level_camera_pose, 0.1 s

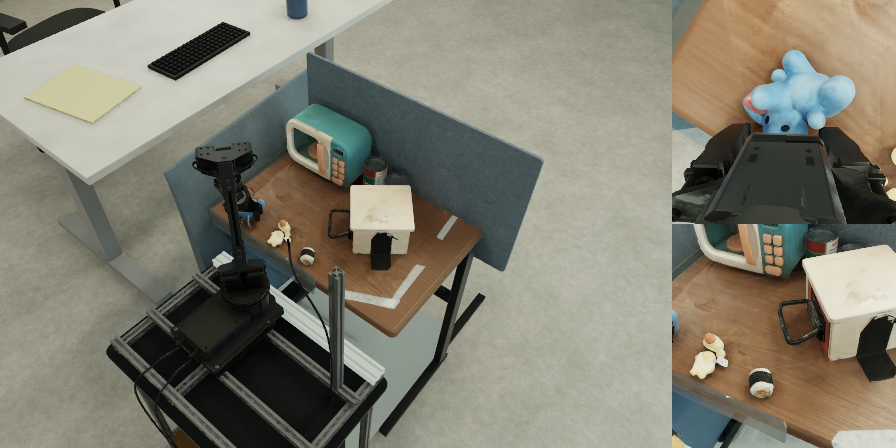R -230 1018 969, 3 97 24, 99 -1 -10, 49. Camera 1041, 0 73 68, 100 0 0
R442754492503597524599499490049

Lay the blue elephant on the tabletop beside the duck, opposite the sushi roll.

R443744492504597525599499490050
